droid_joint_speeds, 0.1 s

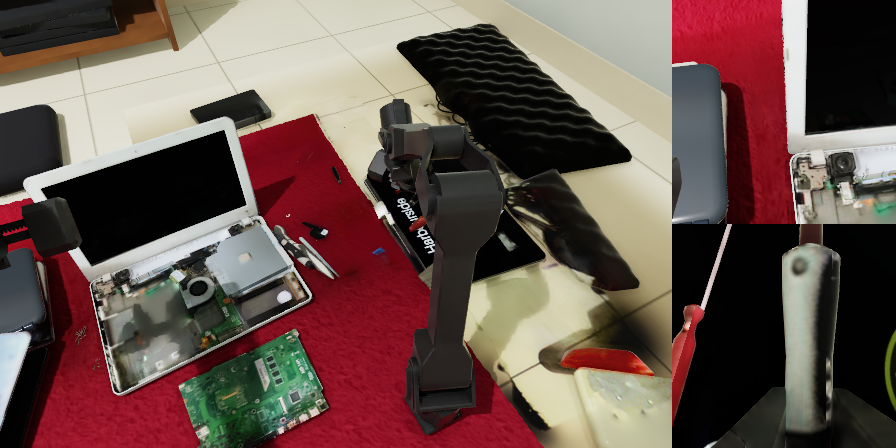R joints -21 110 71 -27 23 35, 374 -448 52, 20 -50 -84, -89 -46 6, 12. L joints -1 71 74 -44 0 1, 354 219 284, 76 -2 -65, -4 -100 -1, 86. Camera -127 -5 707, 58 -28 -77, -44 -90 0

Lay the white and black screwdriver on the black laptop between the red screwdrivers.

[0.00, 0.07, -0.09, 0.17, 0.00, 0.00, 0.92, 0.00, 0.00, 0.00, 0.00, 0.00, 0.00, 0.00]
